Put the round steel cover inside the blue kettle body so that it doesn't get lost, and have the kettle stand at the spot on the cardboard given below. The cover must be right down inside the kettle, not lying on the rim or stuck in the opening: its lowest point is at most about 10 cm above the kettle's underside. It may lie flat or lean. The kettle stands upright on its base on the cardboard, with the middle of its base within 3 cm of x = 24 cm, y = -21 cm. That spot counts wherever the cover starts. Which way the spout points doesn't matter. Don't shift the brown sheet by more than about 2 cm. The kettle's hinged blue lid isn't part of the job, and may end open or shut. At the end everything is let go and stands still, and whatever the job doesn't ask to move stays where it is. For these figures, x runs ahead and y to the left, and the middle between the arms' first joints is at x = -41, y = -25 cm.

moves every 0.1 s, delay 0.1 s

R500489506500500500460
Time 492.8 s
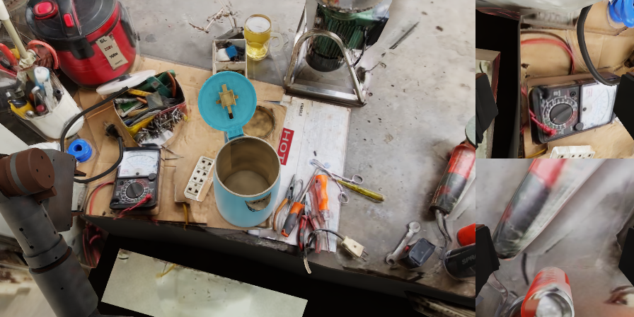C565 R641668306496595530600505499072e662653234 L415668305497595530501470595072e447651236

R497479511500500501460
R496465520501500501479
R496456524501499501495e506471540
R494450529502499501500e506464544
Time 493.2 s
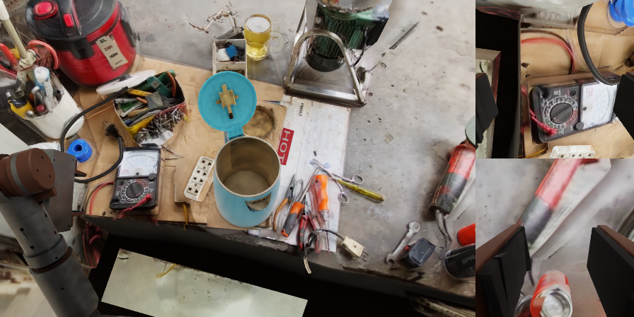C565 R641658312495595531600505499033e661647243 L415668305497595530501470595072e448651236

R492448530502499501500
R482451532503499501500
R474454533503499501500
R461464531503499502500e479468531
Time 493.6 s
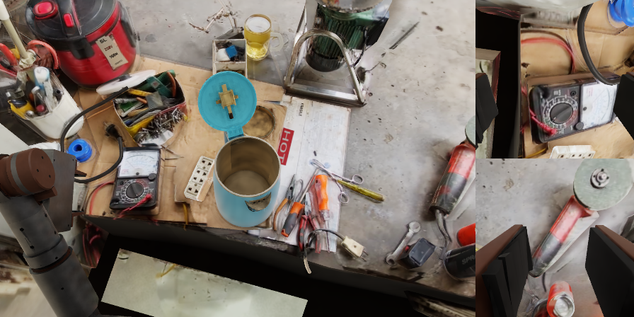C565 R637638325494594534600506500032e660633260 L415668305497595530501470595072e448651236

R452473529503499502500e475473525
R447487524503499502500
R442496521503499502500
R440505516502498502500
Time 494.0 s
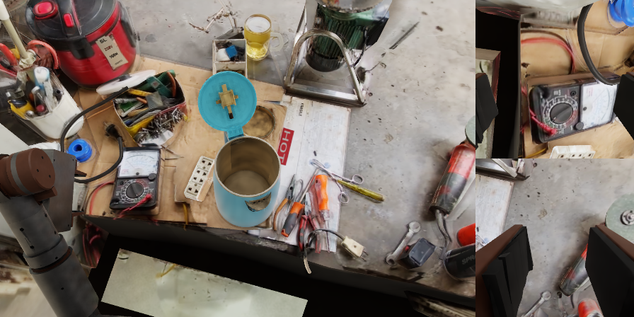C565 R617629337492592539600509500032e648623269 L415668305497595530501470595072e448651236

R440510512502498502500
R441514511502499502500
R441516512503499502500
R441518511503498502500
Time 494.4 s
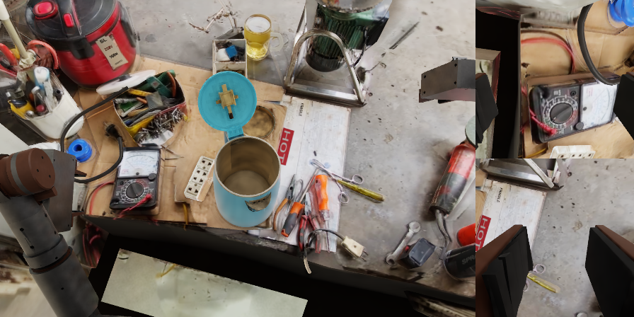C565 R593634344489590543599511501032e632624269 L415668305497595530501470595072e448651236

R442520511503498502500
R443523511504499502500
R444525511504499502500
R446528510504498503500
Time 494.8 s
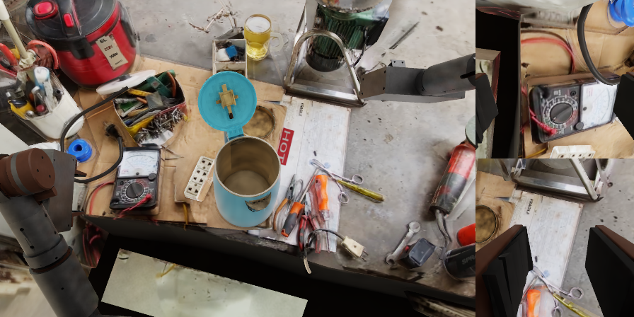C565 R570643351486586549599514503032e619625266 L415668305497595530501470595072e448651236

R446529510505498503500
R449532510505498503500
R451532510505498503500
R458530508504499502500
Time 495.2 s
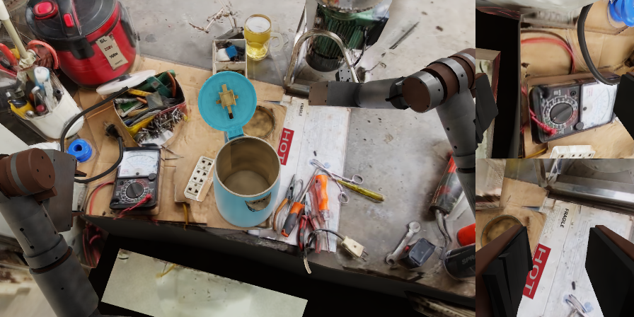C565 R549655358481580557598518507032e608626262 L415668305497595530501470595072e448651236

R462527506504499502500
R469522505504499502500
R475518503503499502500
R486509500e497495502
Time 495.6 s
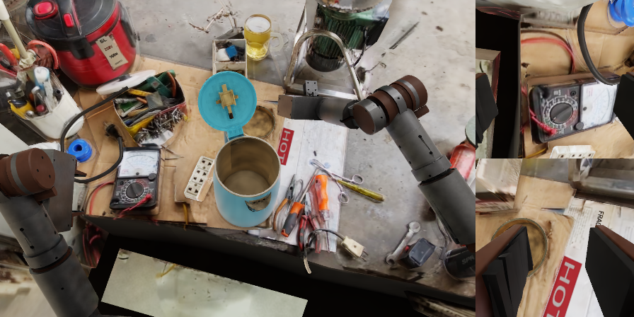C565 R535666361478576562597521509032e601626259 L415668305497595530501470595072e448651236

R495502498e502496503
hold
hold
R498500498
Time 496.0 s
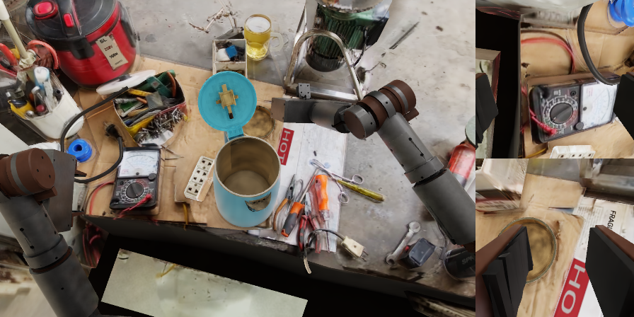C565 R533668361477575562597521510032e600624259 L415668305497595530501470595072e448651236

R498500498
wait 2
R496511501499501501500
R494522504498502503500
R491532505498503504500
R490538506498504504500
R492536505498503502500
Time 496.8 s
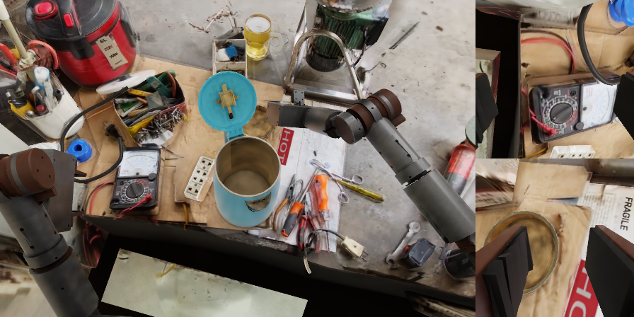C565 R530678363476575561596526506032e597622260 L415668305497595530501470595072e448651236

R494530505
R496521504
R497514503
R498505503
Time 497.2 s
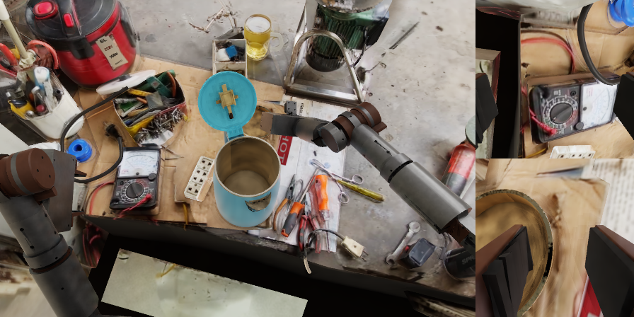C565 R529691366477575562596527504032e591611263 L415668305497595530501470595072e448651236

R497501499
hold
Re504500502
Re505500503
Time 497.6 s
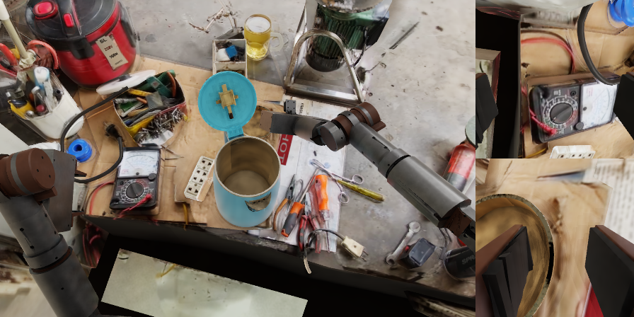C565 R528690366476575561596527504032e588607264 L415668305497595530501470595072e448651236

Re506500503
Re506501502
Re507501503
Re507501503
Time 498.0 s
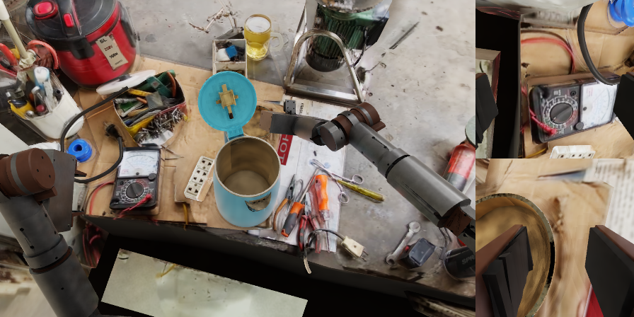C565 R528690366476576561596527504032e588607264 L415668305497595530501470595072e448651236

Re507501503
Re508501503
Re508502503
Re508502503
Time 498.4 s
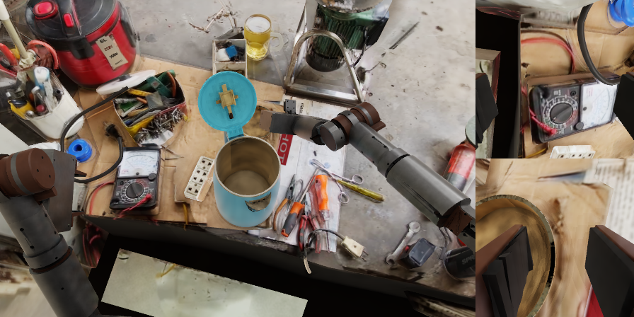C565 R528690366476575561596527504032e587606264 L415668305497595530501470595072e448651236

Re508502503
Re508502503
R499502498502501501488
R498504497504501501488
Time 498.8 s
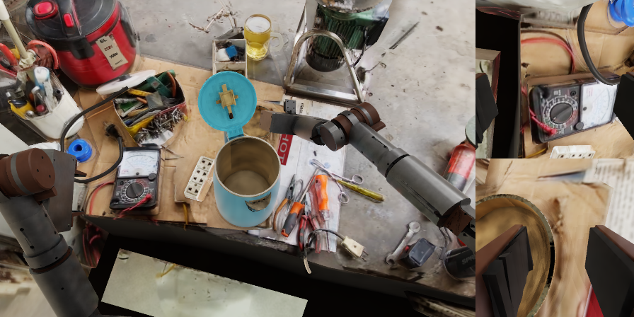C565 R527691366476575562596528503028e587606264 L415668305497595530501470595072e448651236

R500502499e501484507
R503497502
hold
hold
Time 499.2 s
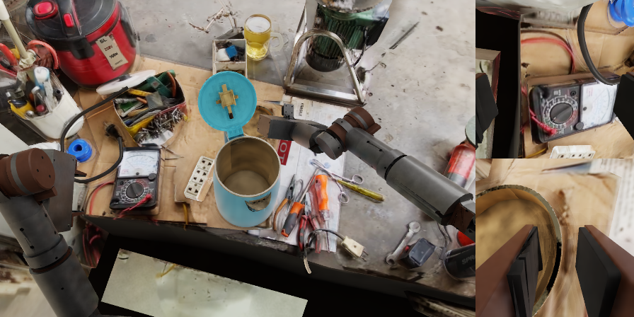C565 R527692364476574563596528504020e588602265 L415668305497595530501470595072e448651236

hold
hold
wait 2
R500500501500500500479 L500500500500500500474
R500500500500500500479 L500500500500500500474
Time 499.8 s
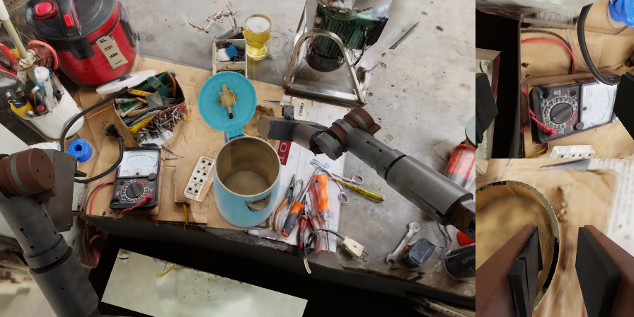C565 R527692365476573564596528504013e588602265 L415668305497595530501470595064e448651236

R500500500500500500495 L500500500500500500491
R500500500500500500495
R500500500500500500495
hold
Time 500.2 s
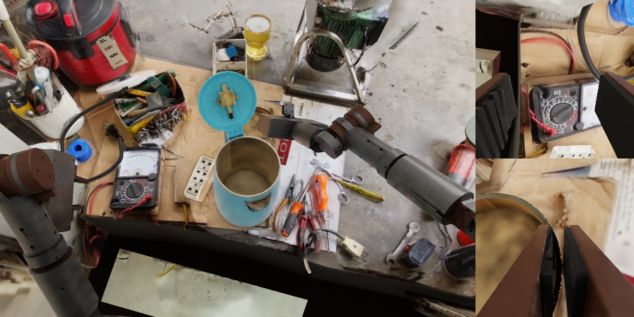C565 R527691365476573564596528504005e588600266 L415668305497595530501470595048e448651236

R502489500 L511495502501505499500
R505479499499500500495 L521490504502510497500
R510460501498499499495 L533484506504516495500
R513449501 L541479508505519494500e499496508
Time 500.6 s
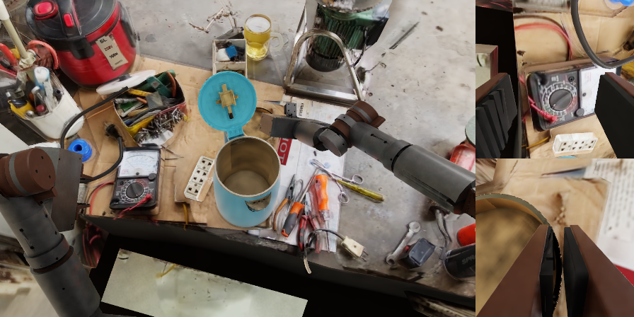C565 R528687363476575562596527504005e588589269 L421665306503595532510468594048e448650237

R514439501498500500495 L546475508505522494500e498495511
R516436499497500500495 L548473507505524495500
R516432500498500502495 L550472507505524494500
R516434499498499502495 L550471507505524494500
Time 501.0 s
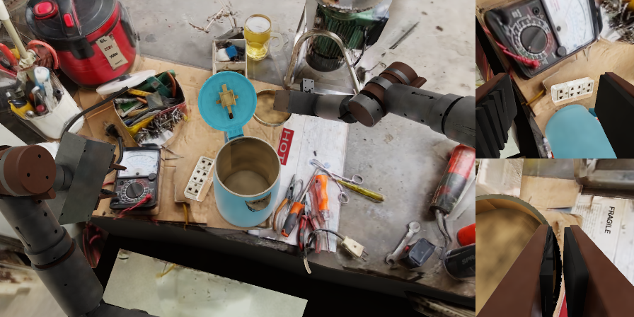C565 R535663362476577559596528503005e593560273 L441655309523591534537460584048e450647242

R516434498498499502495 L549470506505524494500e500488517
R516435498498500503495 L549470504505524494500e496489518
R516435497499501504495 L547470503505524496500
R516435495499501505495 L549469503504524496500
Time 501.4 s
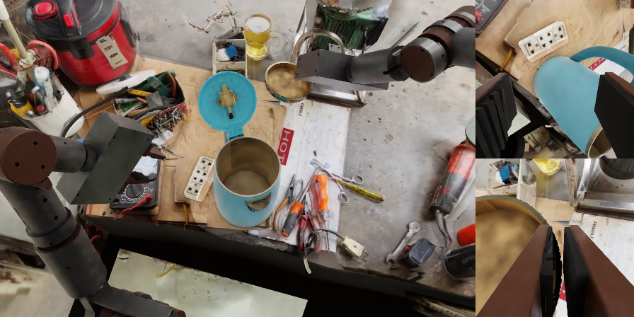C565 R541637361473578556595531503005e605537272 L462642311542586528560450563048e451641249

R515436491499501507495 L549468502504524495500e499481521
R514436488499501509495 L549467501505524495500e494482522
R510445476501503515495 L546467500505524497500
R507454466503505521495 L548466499504525496500
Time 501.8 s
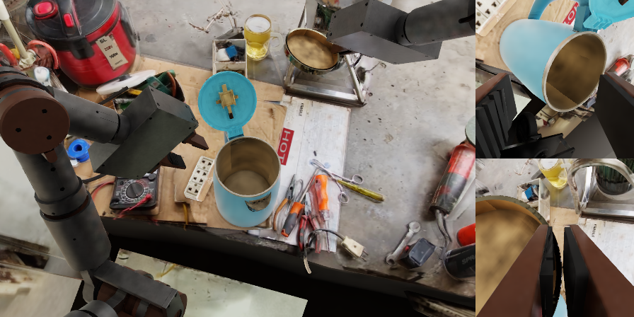C565 R547612356464575555591543501005e619520267 L483629311556582515574443534048e452632257

R501483454504506522495 L547466499504524496500e499472523
R495507448505506523495 L545466498504523497500e493472524
R490527446505505521495 L537471498504520498500
R489537449504506519495 L533474498504518498500
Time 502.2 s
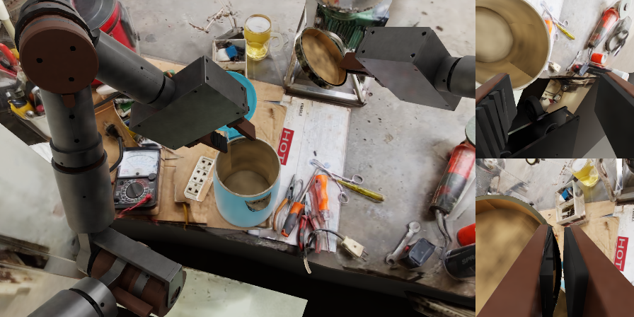C565 R545607335444551566567574499005e628513263 L504614310563578497578437500048e453620267

R487542451503505516495 L526479498503514499500e493477516
R487545453503504514495e472551531 L520483498502510499500e487481516
R488542459502503512495e474556529 L508493500501505500500
R490540464500503510495 L502498500
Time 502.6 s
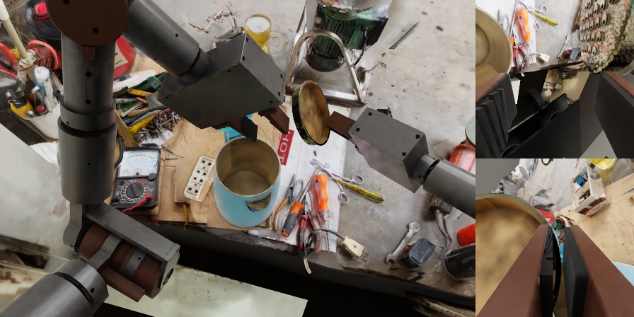C565 R539624315439534572549587500005e617528271 L513607309563577490575436486048e451612273

R491529473501503507495 Le482499507
R493525477501502505495 Le477498508
R497513488500500503495 L497502501
R499506495
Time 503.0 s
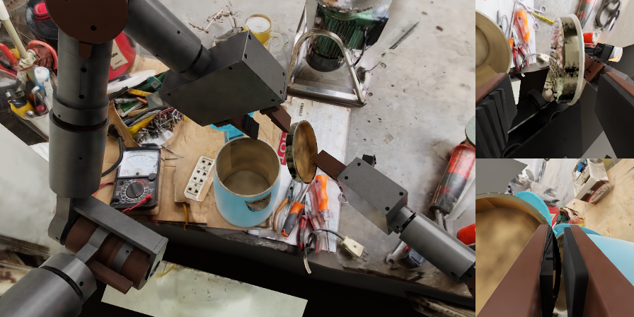C565 R536632307439527574541591500005e609542276 L513607310563577490576436485048e447611274

hold
hold
hold
hold
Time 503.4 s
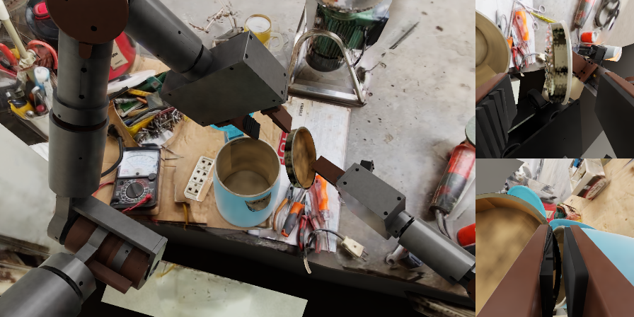C565 R536633307439528574541591500005e609544276 L513607310563577489575436485048e447611274

hold
hold
hold
hold
L506504496500500504488
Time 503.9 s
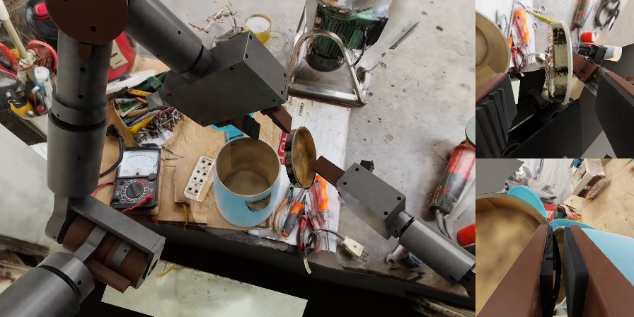C565 R536633307439528574541591500005e609544276 L513607309563577489575436485048e447611275

L512507492501500509488
L518513490501501509495
L520519491501501507500e498498502
L516520494501500504500e491503502
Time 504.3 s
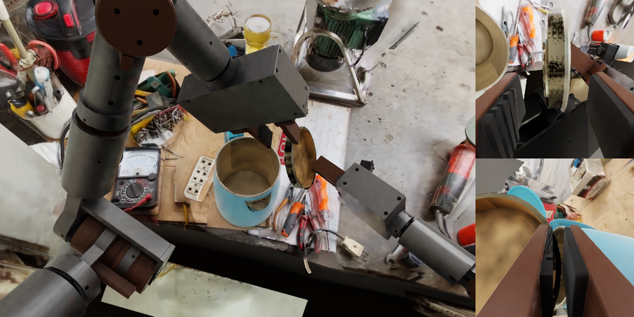C565 R536633307439528574541591500005e609544276 L519611306555583490581444484037e449610274

L509519498
L505510499
L501503499
hold
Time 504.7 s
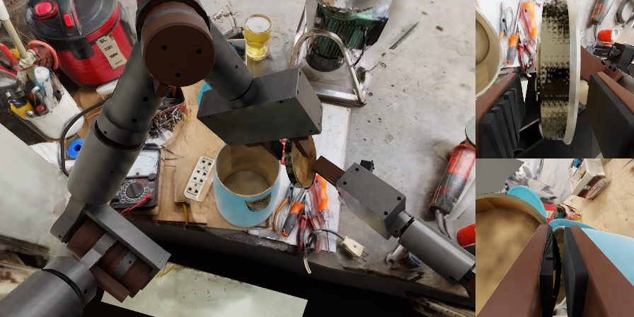C565 R536633307439528574541591500005e609543276 L522617305553584491583447485037e448611274

hold
L500500500500500500463
L500500500500500500463
L500500500500500500480
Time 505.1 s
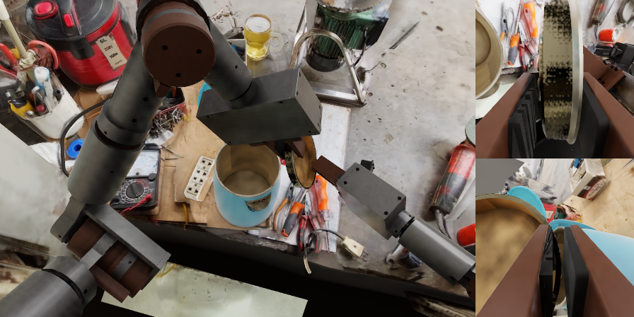C565 R536633307439528574541591500005e609543276 L522617305552585491583447484021e448611274

L500500500500500500480
L500500500500500500480
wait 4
R500500500500500500525
R500500500500500500525
R500500500500500500512
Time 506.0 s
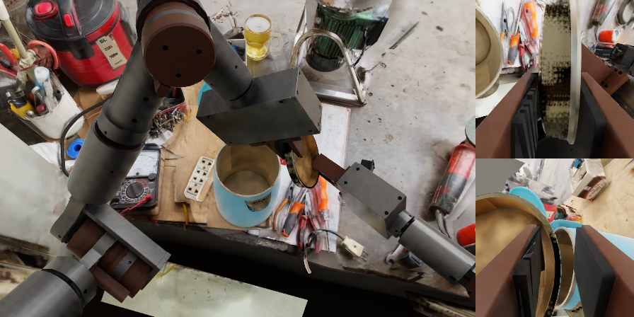C565 R536633307439527574541591500024e609543276 L522617305552585491583447485020e448612274

hold
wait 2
R511491499
R522483498
R532482506 L488502505501500505490
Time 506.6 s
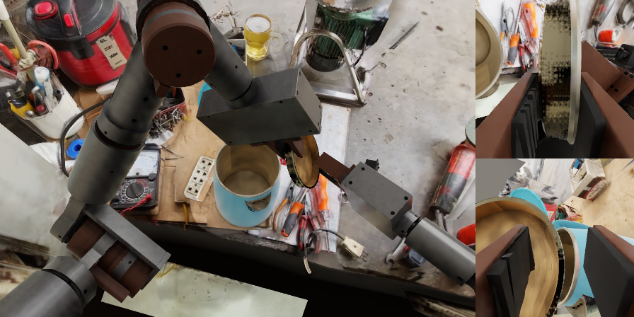C565 R539631306438528574541591500030e612541276 L522617305552585491583447485019e447611275

R538485514 L475504509501500510490e483485511
R533491517 L466505512502499514490e479481513
R526497517 L460507514503499516490
R513499510 L467505512503500513490
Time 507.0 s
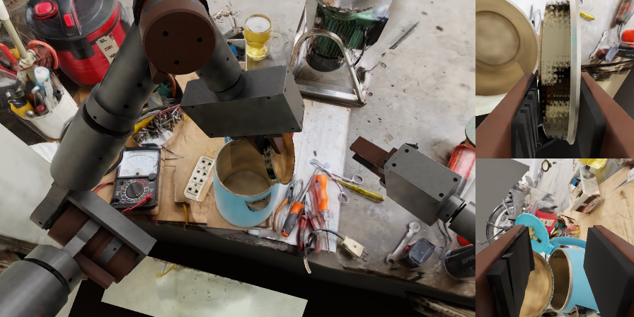C565 R553626311438527574540591500030e623535276 L512619309539592493590461483019e442606278

R504499504 L474504510502500510490
L486502505501500506490
L496500501
hold
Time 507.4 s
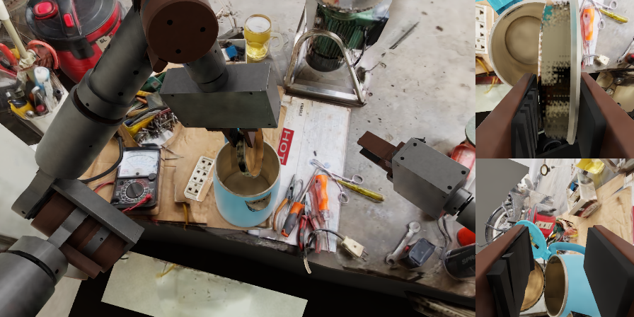C565 R555626313439527574541591500030e626534276 L503620312527596495595473483019e439602280

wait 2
L500511501501500502490
L500523501502500505490
L501533500502500508490
L502539500501500510490
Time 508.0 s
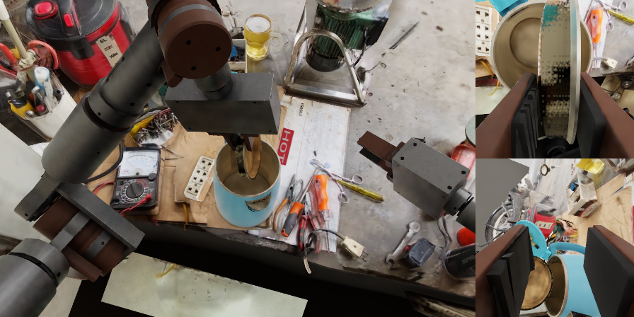C565 R555626313439527574541591500030e626534276 L503626313522598497596478482019e439604279

L503542499501500510490
L504542499502500510490
L503542498502500510490
L503541498501500508490
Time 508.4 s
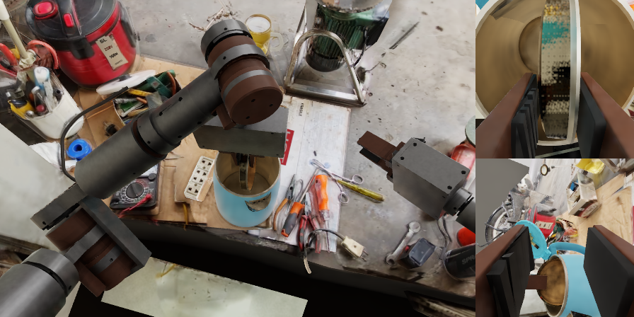C565 R555626313439527574541591500030e626534276 L504646313505600500598495482019e442610277

L502536499500500505490
L501532499500500503490
L500525499
L499519499
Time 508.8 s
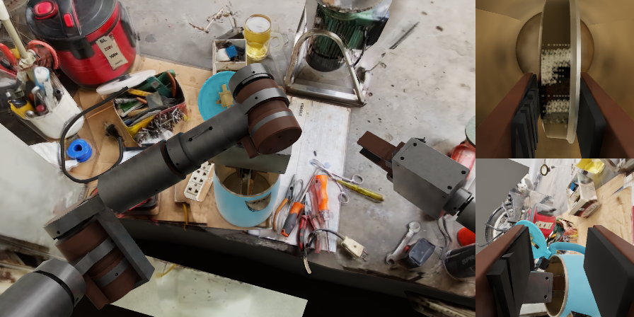C565 R555626313439527574541591500030e626534276 L505658312501600501598499483019e444614275

L499509500
L500502500
hold
hold
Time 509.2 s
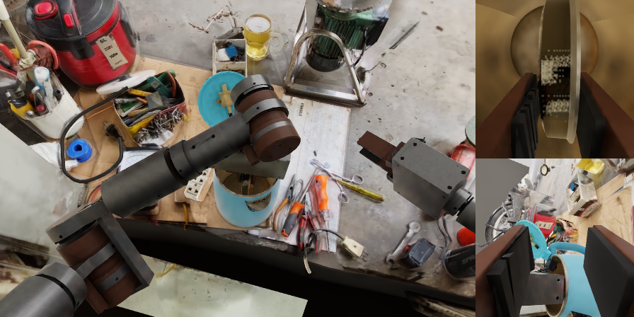C565 R555626313439527574541591500030e626534276 L505662312501600500598500482019e444616274

hold
L499500500500500500516
L500500500500500500516
L500500500500500500508
hold
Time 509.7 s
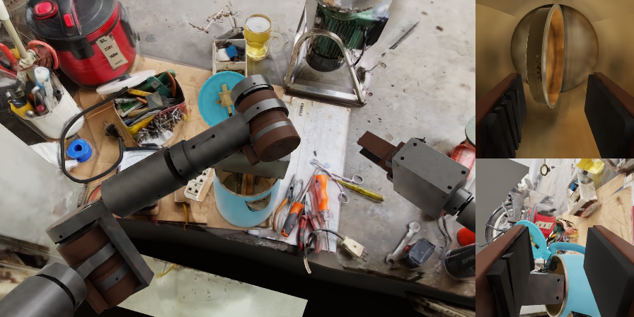C565 R555626313439527574541591500030e626534276 L505662312501600500598500482035e444616274

hold
hold
L500486500503499501500
L500472500505499502500
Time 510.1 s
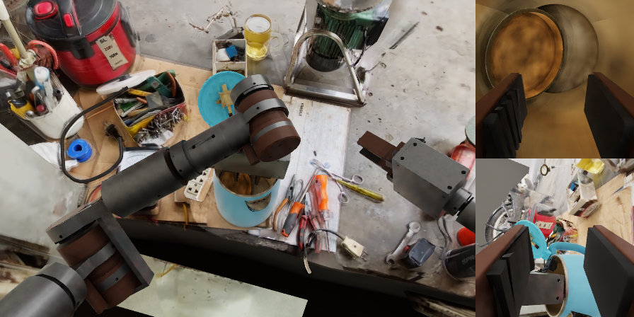C565 R555626313439527574541591500030e626534276 L505661312500600501598500483035e444615274

L497457501509498503500
L493447501513496504500
L480460501516496504500
L468476500518496505500
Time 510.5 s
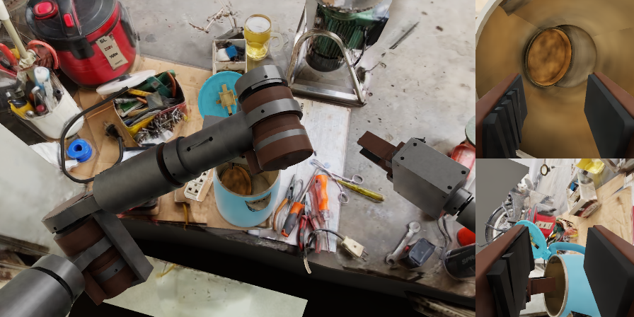C565 R555626313439527574541591500030e626534276 L501641312494598520599508488035e443612276

L467492499515496505500
L474499498511497503500
L485501499505498502500
L496501500
